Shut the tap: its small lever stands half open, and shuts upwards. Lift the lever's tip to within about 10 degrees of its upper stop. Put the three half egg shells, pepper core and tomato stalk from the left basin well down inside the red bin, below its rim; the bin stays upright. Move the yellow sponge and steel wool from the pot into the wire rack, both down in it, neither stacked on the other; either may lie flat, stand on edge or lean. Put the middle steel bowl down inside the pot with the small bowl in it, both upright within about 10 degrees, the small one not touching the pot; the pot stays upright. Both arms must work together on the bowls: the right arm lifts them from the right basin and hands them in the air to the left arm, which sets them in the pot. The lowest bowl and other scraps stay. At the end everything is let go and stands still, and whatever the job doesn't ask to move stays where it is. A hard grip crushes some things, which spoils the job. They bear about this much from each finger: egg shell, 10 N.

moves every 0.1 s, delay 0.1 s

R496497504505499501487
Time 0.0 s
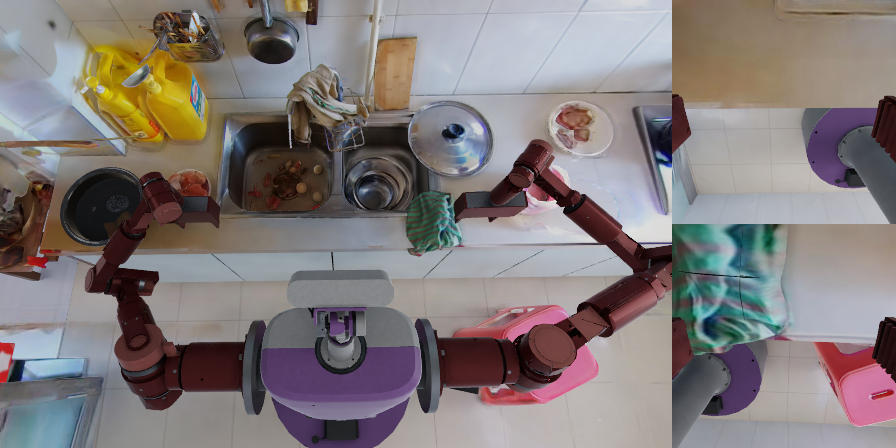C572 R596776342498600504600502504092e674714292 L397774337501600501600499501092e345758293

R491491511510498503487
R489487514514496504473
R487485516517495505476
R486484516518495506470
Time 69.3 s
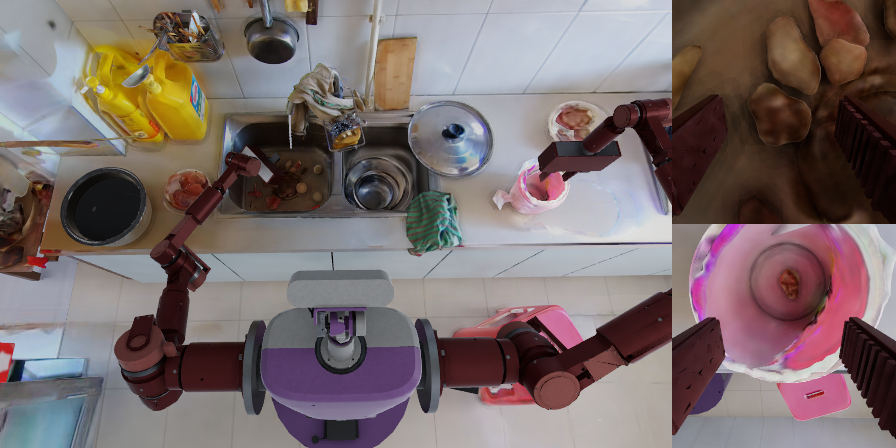C572 R651762369500600500600500502058e672671282 L440850420536587533567500426054e382766311

L501503501e503499502
hold
hold
hold
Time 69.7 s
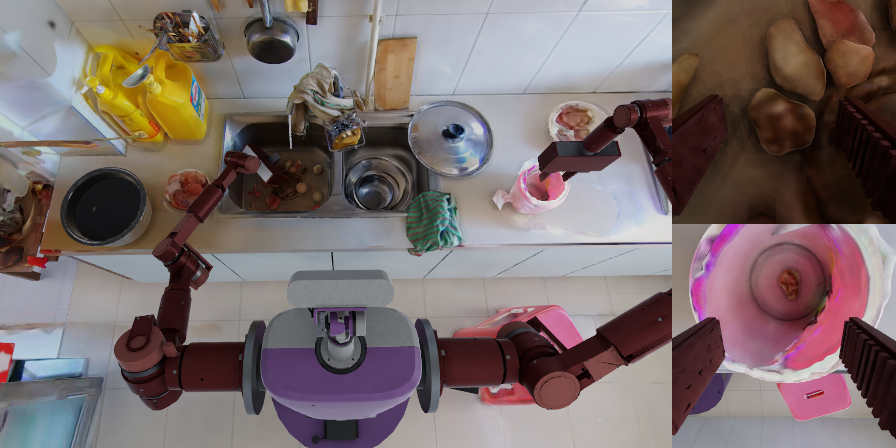C572 R651762369500600500600500502058e672671282 L441851421538586533565500424054e384765312

hold
L499500500500499500495
L499500500500499500495
L500500500500500500493
L500500500500500500493
L500500500500500500493
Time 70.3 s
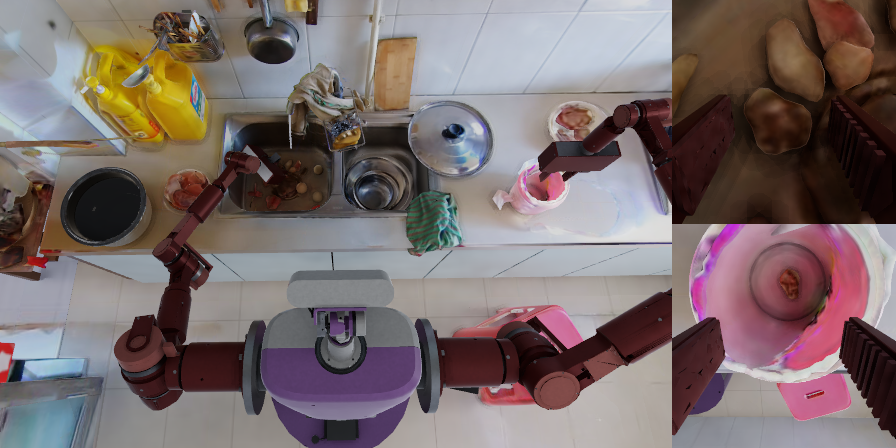C572 R651762369500600500600500502058e672671282 L441851421538586533566499425045e384765312

L500500500500500500493
L500500500500500500493
L500500500500500500493
L500500500500500500493
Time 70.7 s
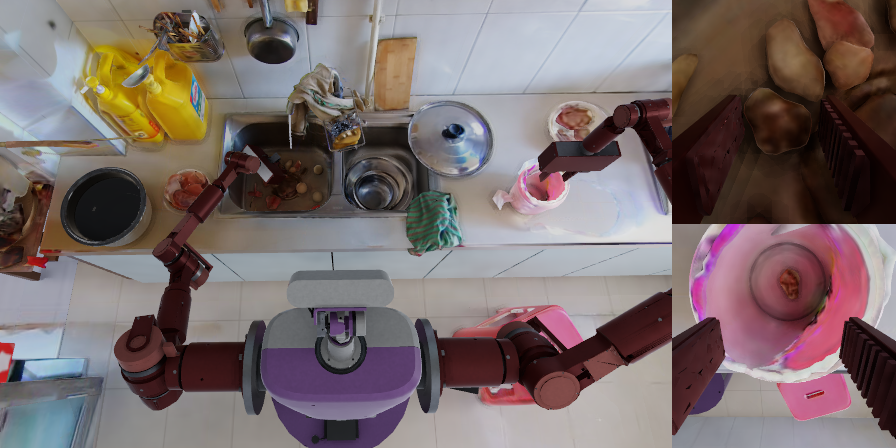C572 R651762369500600500600500502058e672671282 L441851421538586533566499425037e384765312

L500500500500500500493
L500500500500500500493
L500500500500500500493
L500500500500500500495
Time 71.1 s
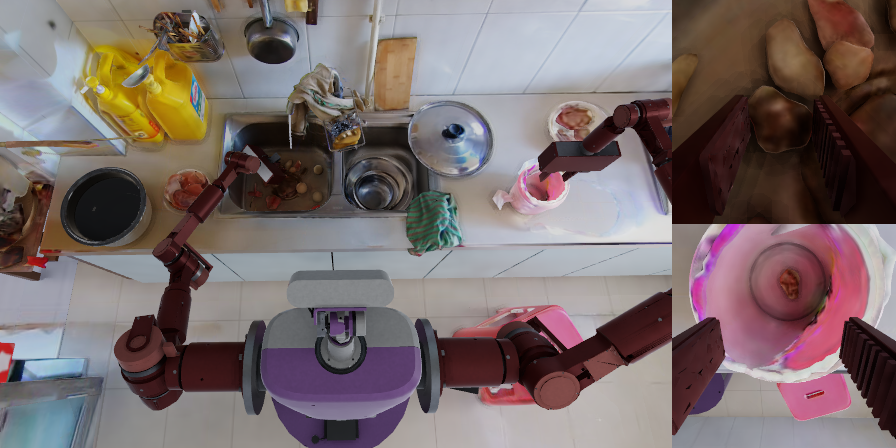C572 R651762369500600500600500502058e672671282 L441851421538586533566499425030e384765312

L500500500500500500495
L500500500500500500507
hold
hold
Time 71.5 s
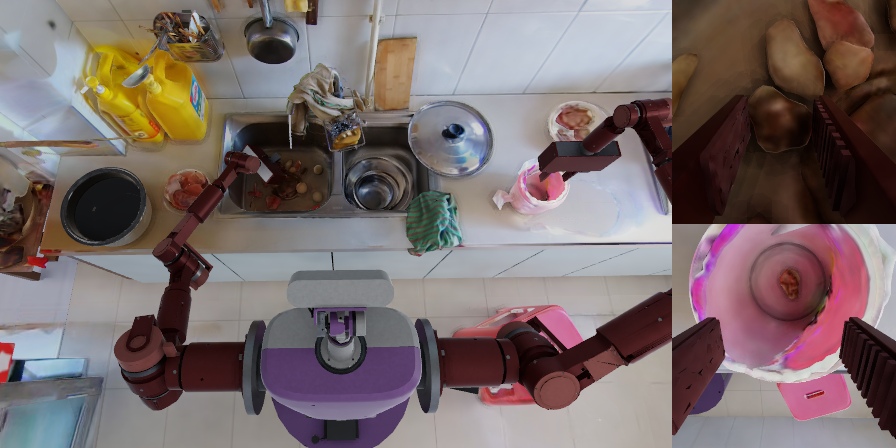C572 R651762369500600500600500502058e672671282 L441851421538586533566499425030e383765312

hold
L496487495
L492474489
L500466479500500501507
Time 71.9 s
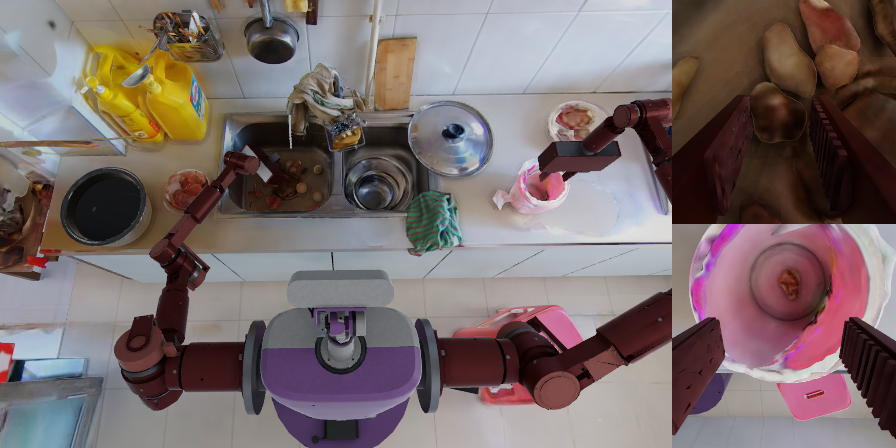C572 R651762369500600500600500502058e672671282 L440847419538586533565499424028e380765310

L511462471
L520464469500501500507
L500500500500500500500
L500500500500500500507
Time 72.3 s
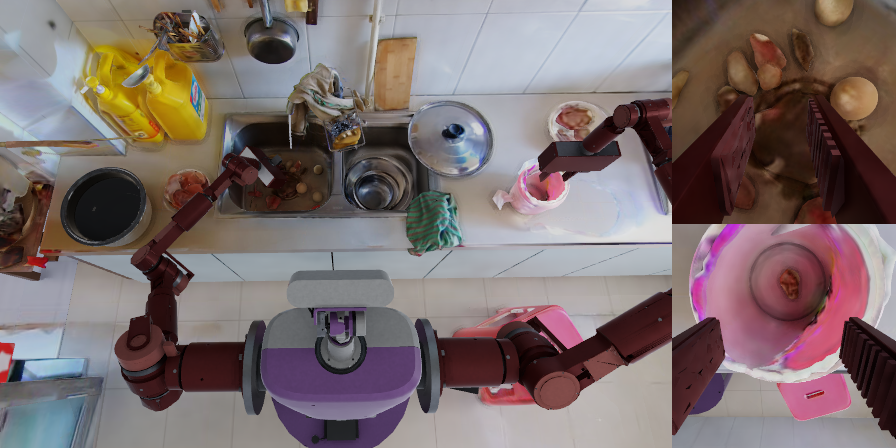C572 R651762369500600500600500502058e672671282 L445834410538586533565499424025e370765306

L508490490
L505495496500501500507
hold
L500500501500500500507
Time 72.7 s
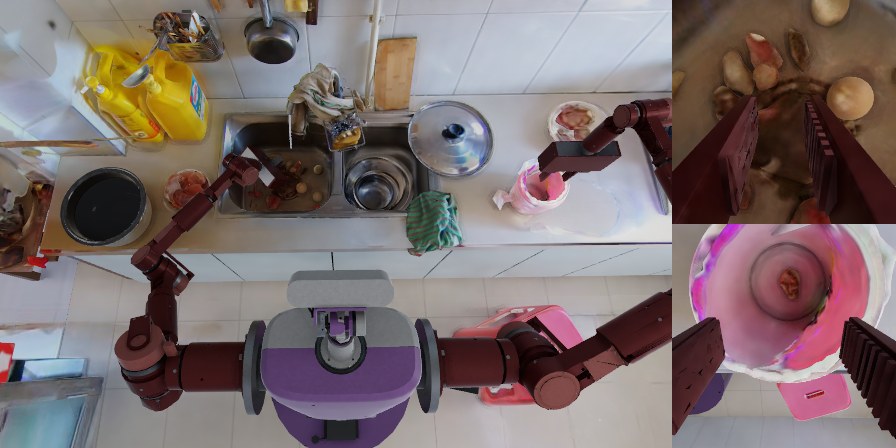C572 R651762369500600500600500502058e672671282 L446833409538587532566499424022e370765306

hold
L500500500500500500507
hold
L500500500500500500507
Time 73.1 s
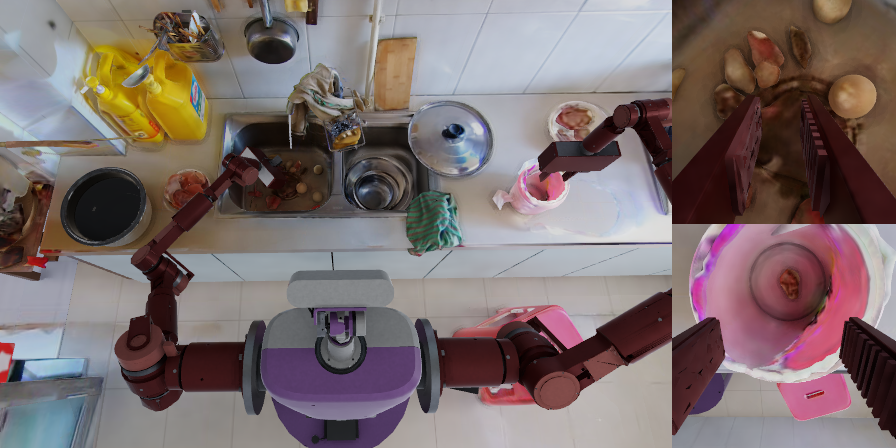C572 R651762369500600500600500502058e672671282 L445833409538587532566499425018e370765306

hold
L500500500500500500507
hold
L500500500500500500507
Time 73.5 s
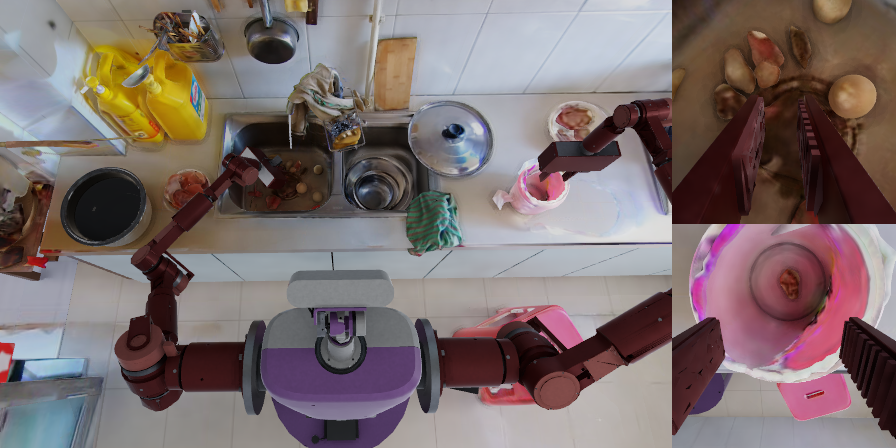C572 R651762369500600500600500502058e672671282 L445833409538587532566499425015e370765306

hold
L500500500500500500507
hold
L500500500500500500507
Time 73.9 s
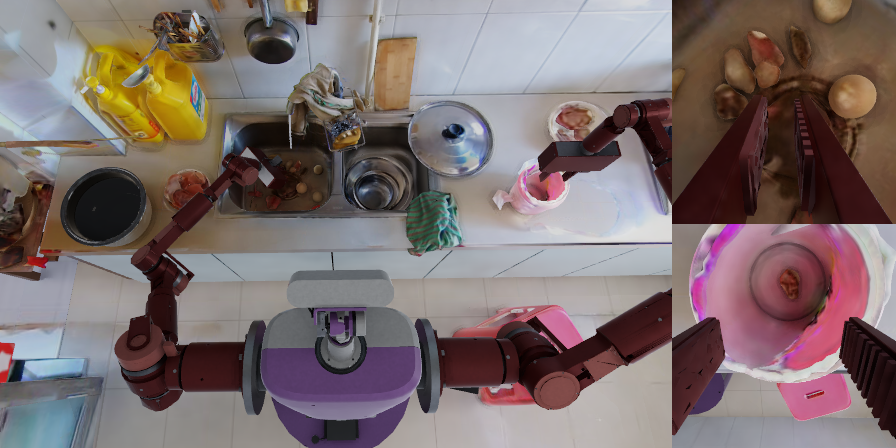C572 R651762369500600500600500502058e672671282 L445833409538587532566499425012e370765306

hold
L500500500500500500507
hold
L500500500500500500507
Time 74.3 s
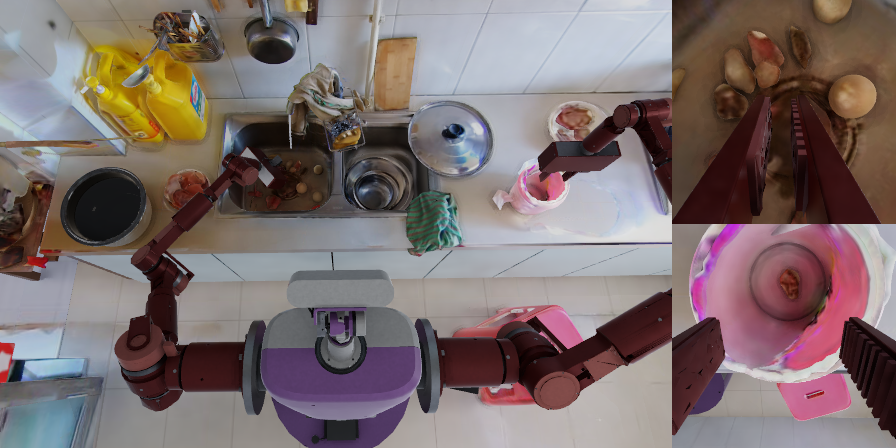C572 R651762369500600500600500502058e672671282 L445833409538587532566499425009e370765306

hold
L500500500500500500507
hold
L500500500500500500507
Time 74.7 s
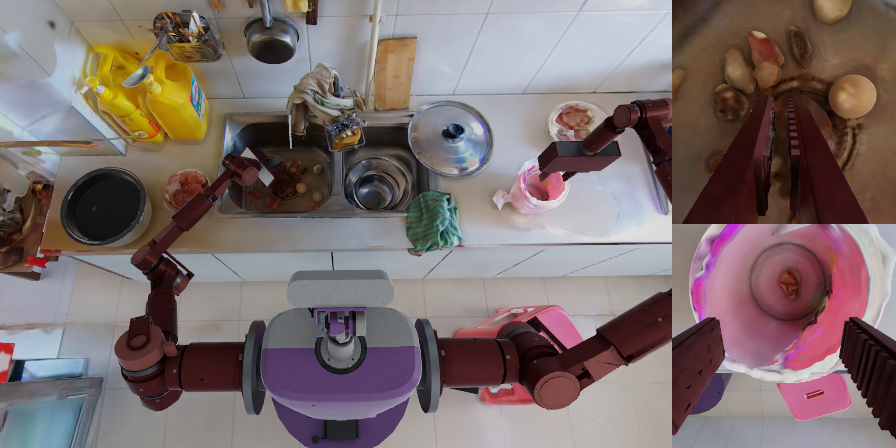C572 R651762369500600500600500502058e672671282 L445833409538587532566499425006e370765306

hold
L500500500500500500507
hold
L500500500500500500507
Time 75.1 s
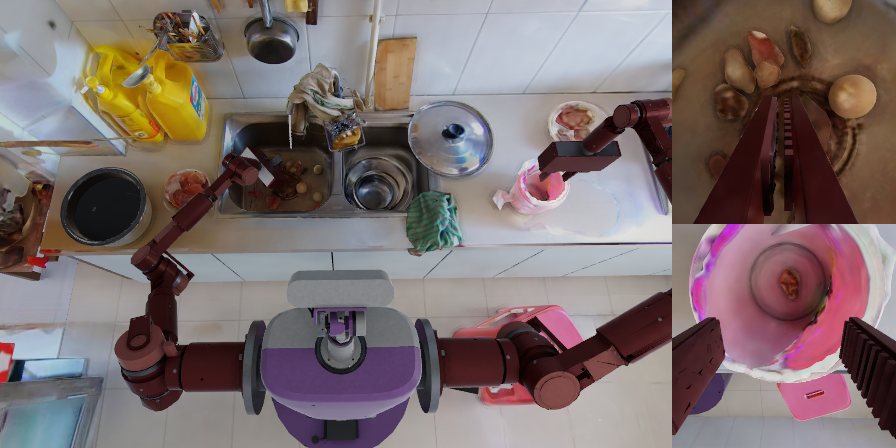C572 R651762369500600500600500502058e672671282 L445833409538587532566499425002e370765306

hold
L500500500500500500507
hold
L501495507500503501514
L502490514499505502514
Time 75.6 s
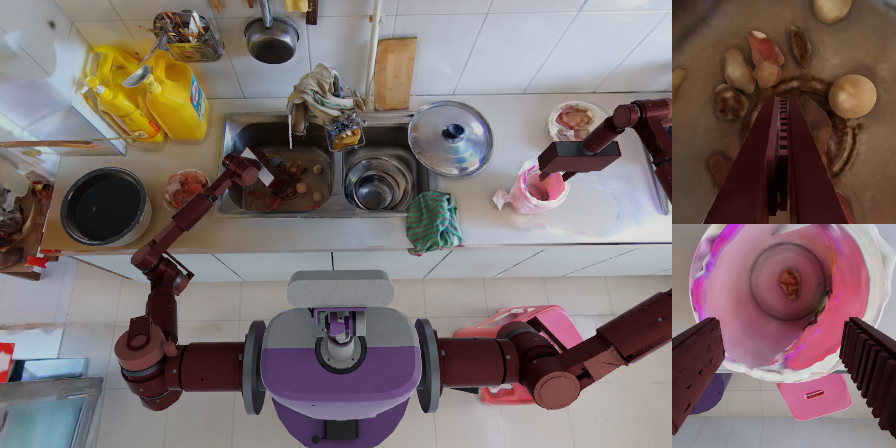C572 R651762369500600500600500502058e672671282 L445833409538587531565499424005e371764307

L503483523497507504528
L504478528497510505524
L505479525498508504519
L505484519498506503514
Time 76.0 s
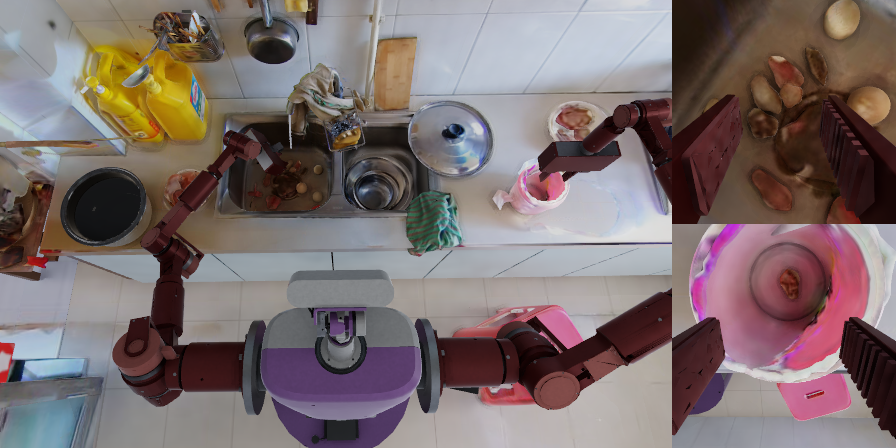C572 R651762369500600500600500502058e672671282 L446826419536590524555500417044e380756317

L503491510499503502500
L502497502
hold
hold
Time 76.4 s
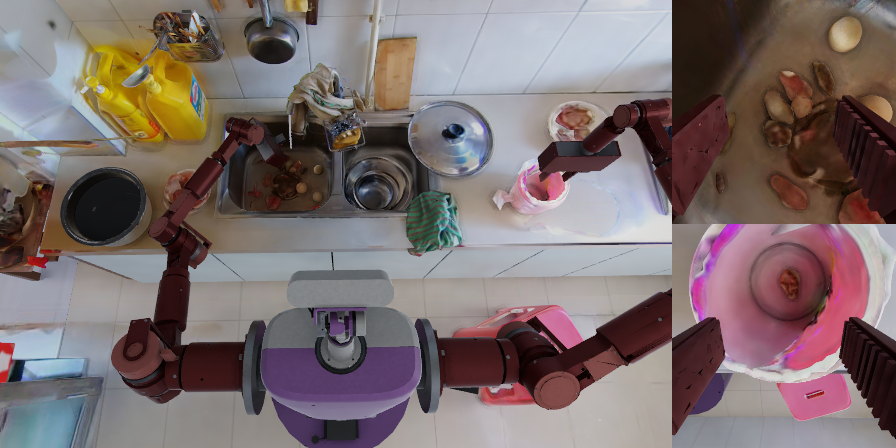C572 R651762369500600500600500502058e672671282 L447823423535591521552500414052e386751322

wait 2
L493519499500501499500e499503498
L478555495e496510493
L473561493e497511492
L485530496e499506496
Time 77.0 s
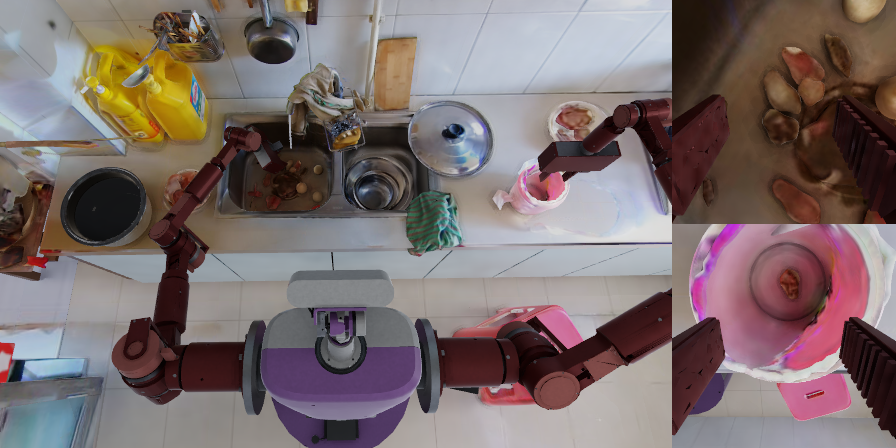C572 R651762369500600500600500502058e672671282 L441837421535591521551500414052e385753321

L497506499
hold
hold
hold
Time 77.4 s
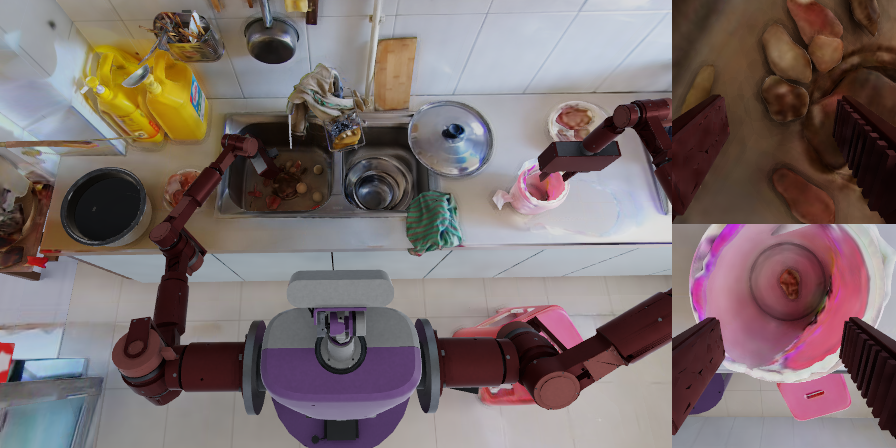C572 R651762369500600500600500502058e672671282 L438842420535591520551500414052e386754320

hold
L503506502e509500502
L510519506e529502505
L515528506e543503505
L513522503e536501504
L507509501e516500502
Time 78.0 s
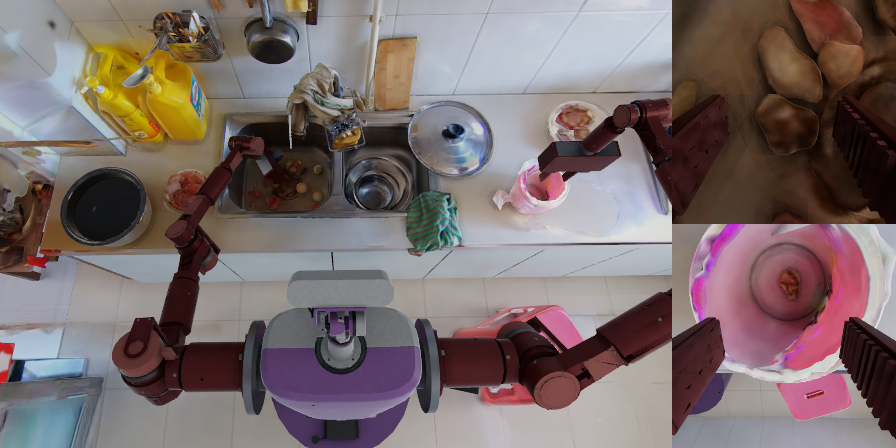C572 R651762369500600500600500502058e672671282 L442850422535591521551500414052e395755321

L503502500
hold
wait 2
L500500500500500501495
L500500500500500501495
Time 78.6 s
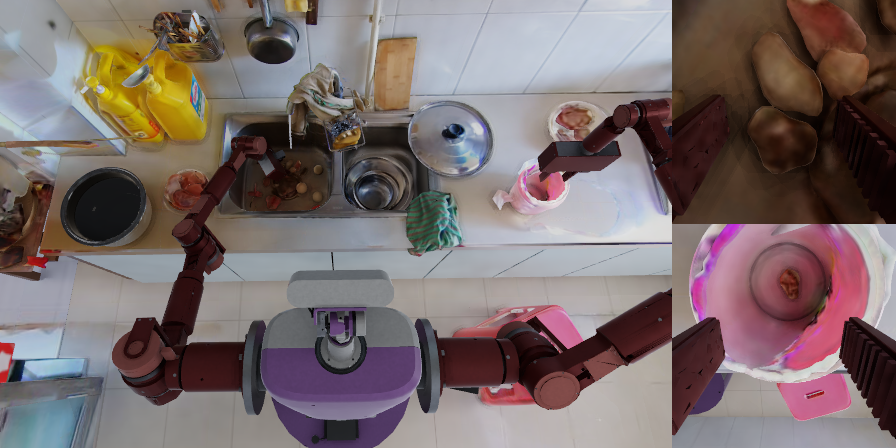C572 R651762369500600500600500502058e672671282 L443851423535591521551500414051e399755322

L500500500500500500493
L499500500500500500493
L500500500500500500493
L500500500500500500493
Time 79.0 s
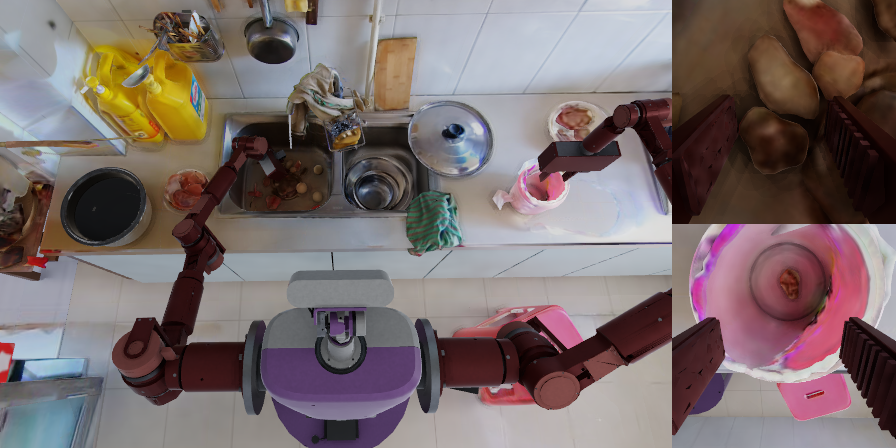C572 R651762369500600500600500502058e672671282 L444851423535591521551500414042e399755322

L500500500500500500493
L500500500500500500493
L500500500500500500493
L500500500500500500493
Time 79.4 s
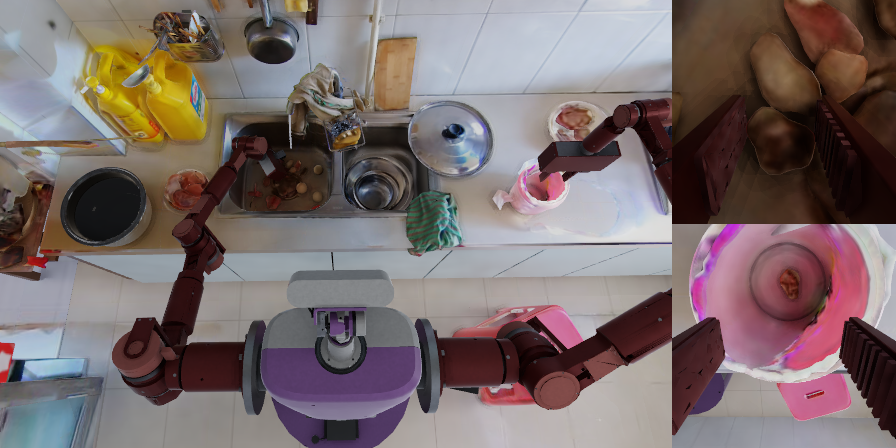C572 R651762369500600500600500502058e672671282 L444851423535591521551500414033e399755322

L500500500500500500493
L500500500500500500495
L500500500500500500507
hold
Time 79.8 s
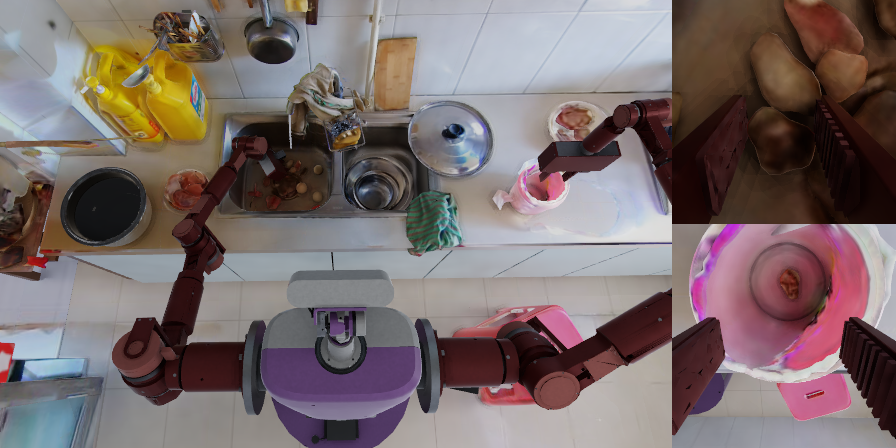C572 R651762369500600500600500502058e672671282 L444851423535591521551500414032e399755322

hold
hold
hold
L497487496
L493473492
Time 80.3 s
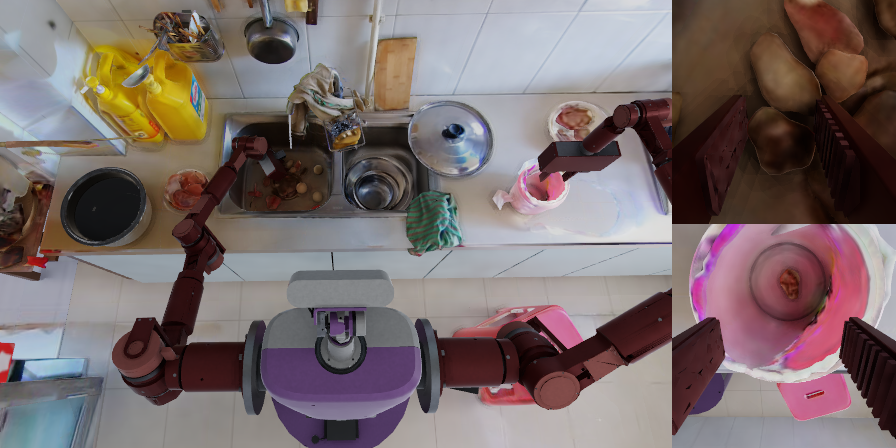C572 R651762369500600500600500502058e672671282 L444850422535591521551500414032e397755321

L497465481
L504460472
L513464466
L521470463
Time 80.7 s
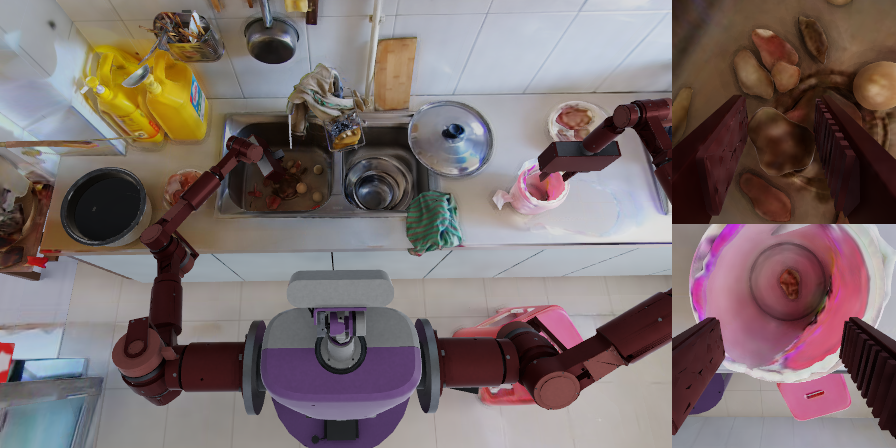C572 R651762369500600500600500502058e672671282 L446834413535591521552500414032e378754317

L524471462
L525471462
L524471463
L525471463
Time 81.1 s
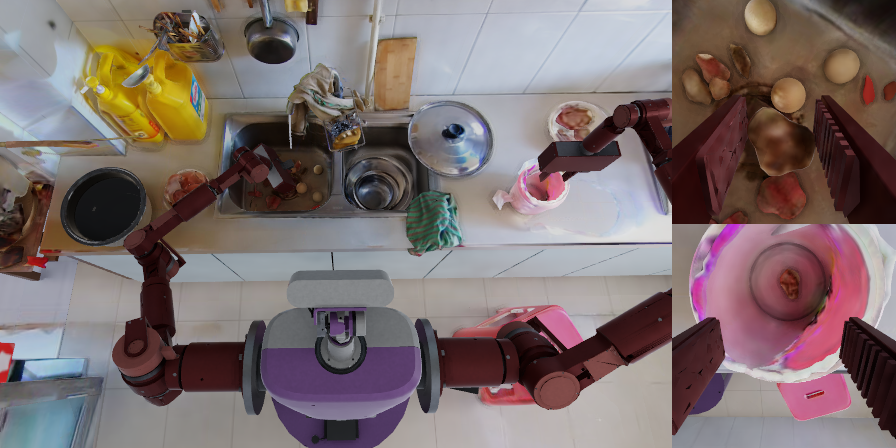C572 R651762369500600500600500502058e672671282 L457822397535591521552500414032e369754314

L525471462
L525470462
L526470463
L526471463
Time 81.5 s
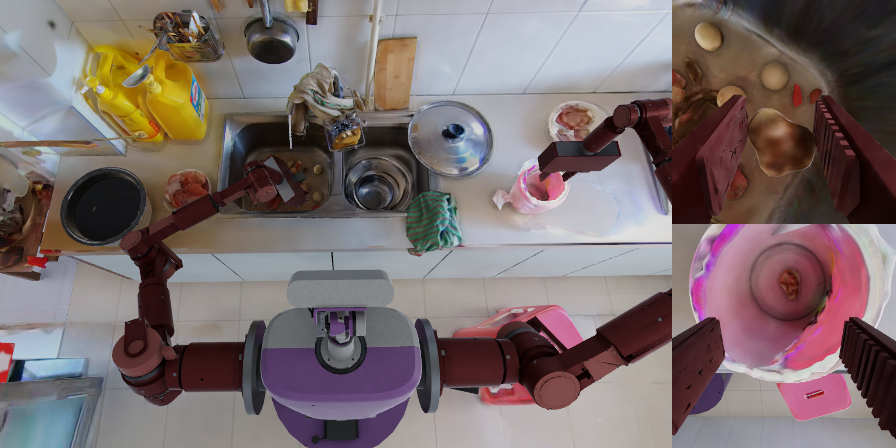C572 R651762369500600500600500502058e672671282 L468810380535592520552499414032e367753314

L526471462
L526470463
L526470463
L526470462
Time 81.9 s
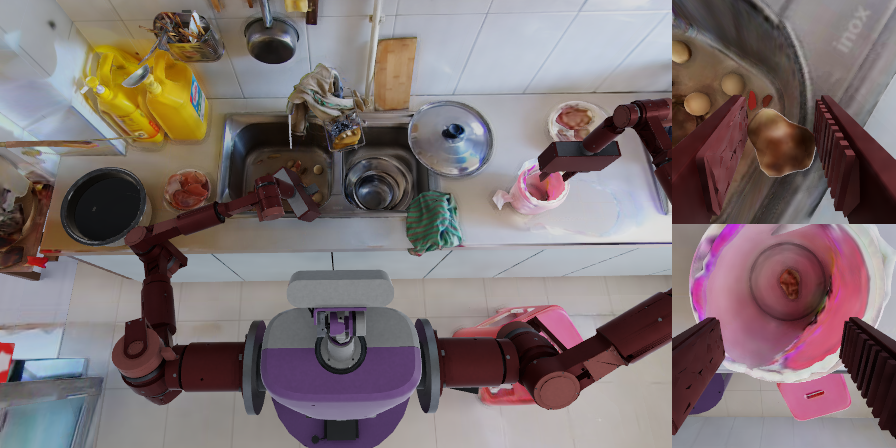C572 R651762369500600500600500502058e672671282 L479797364535592520552499414032e371751316

L525470461
L524469461
L520474468
L516480475
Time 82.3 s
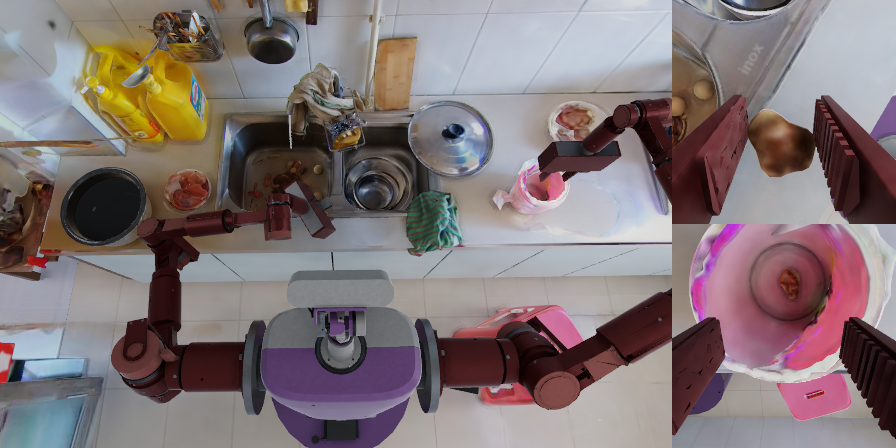C572 R651762369500600500600500502058e672671282 L489785349534592521552500415032e379749321

L508490487e511502502
L502497497e504505499
hold
hold
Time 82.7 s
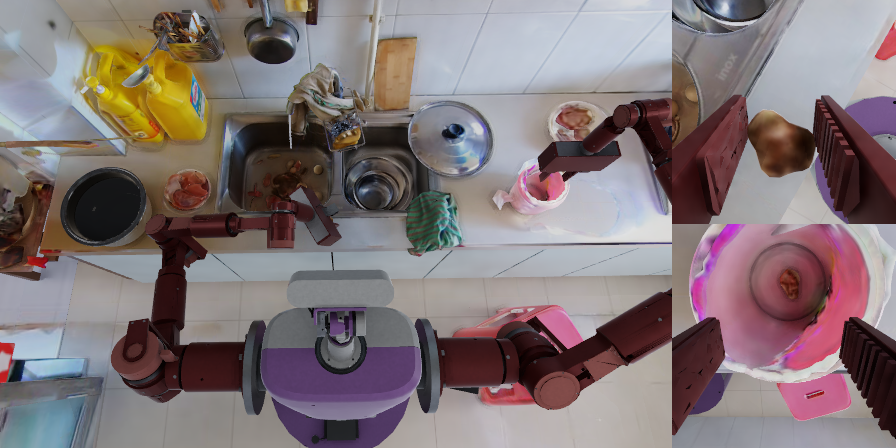C572 R651762369500600500600500502058e672671282 L493779342535591521551500414032e384748323

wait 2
L500524503e495513492
L500569503e486534477
L498578497e485536473
L497540495e492518486
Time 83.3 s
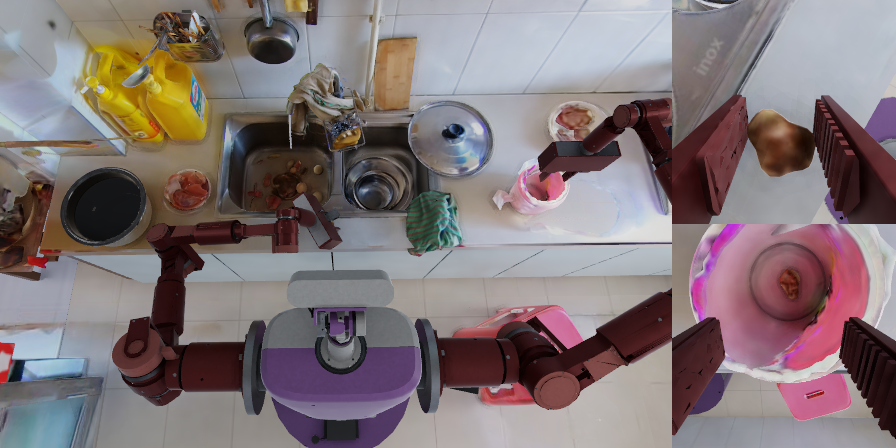C572 R651762369500600500600500502058e672671282 L493797343535591521551500414032e382755318

L499509498
hold
hold
hold
L500499500500500500515
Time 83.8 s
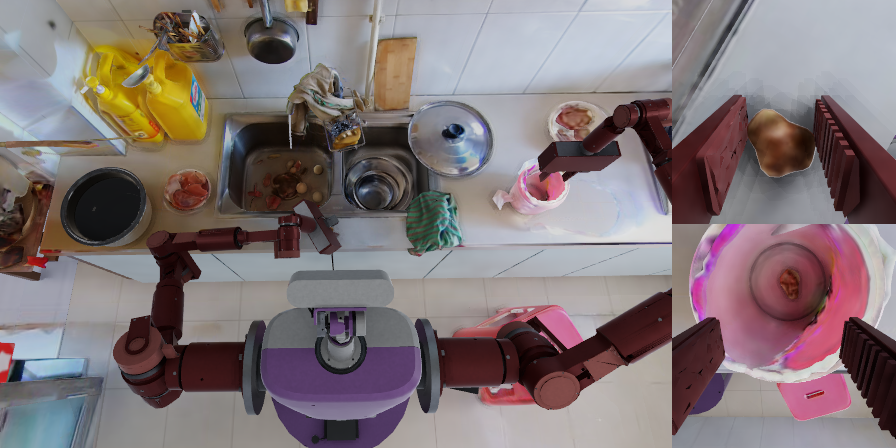C572 R651762369500600500600500502058e672671282 L493803342535592520551500414032e380760315

L500500500500500500515
hold
hold
hold
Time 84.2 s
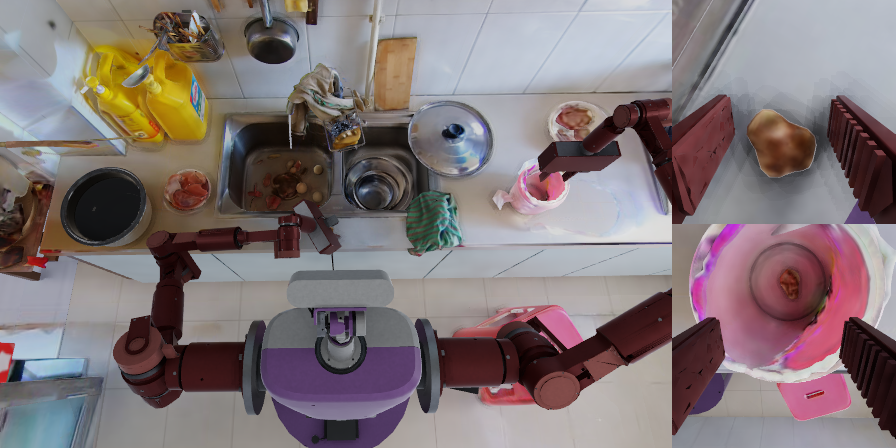C572 R651762369500600500600500502058e672671282 L493803342535592520551500414046e380759315

hold
L498488499
L496477498
L488468506502498497500
L480463513503496495500
L474466520504494494506
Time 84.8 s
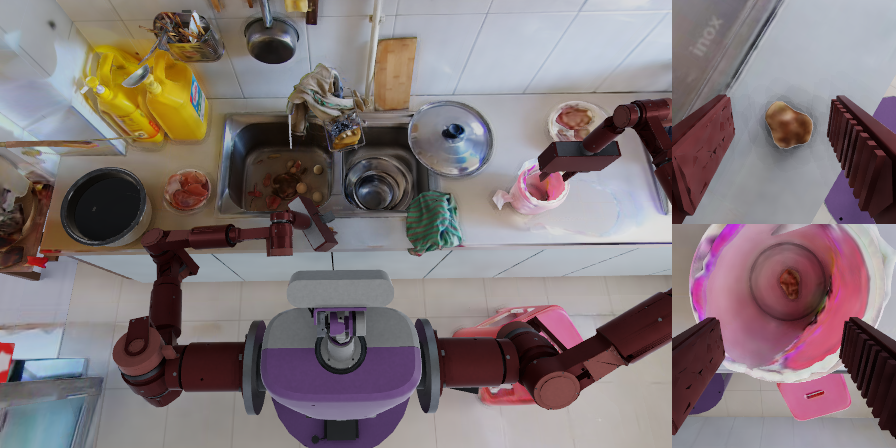C572 R651762369500600500600500502058e672671282 L489793344537590523553500415046e377757315

L472471526506493492506e472506484
L470473527506492492505e472509480
L470474526505492492500
L476479522504494493500
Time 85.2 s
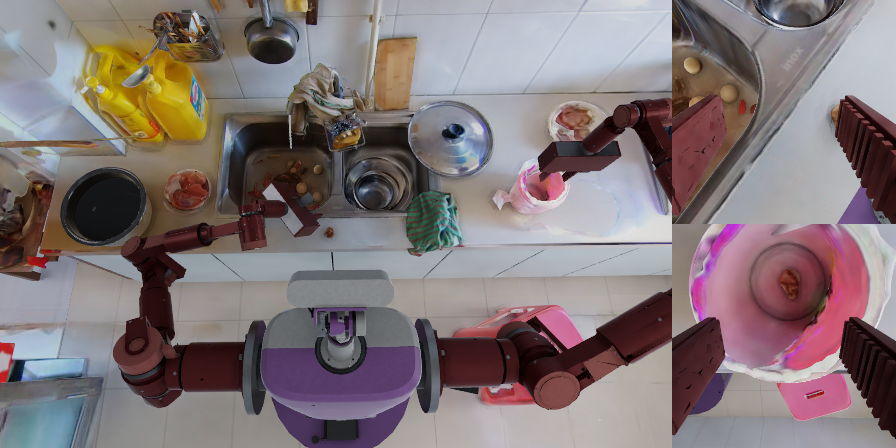C572 R651762369500600500600500502058e672671282 L477779354544583534562500421055e365757310

L481484517503496495500
L490492508502498498500
L497498502e501505497
Le503505498
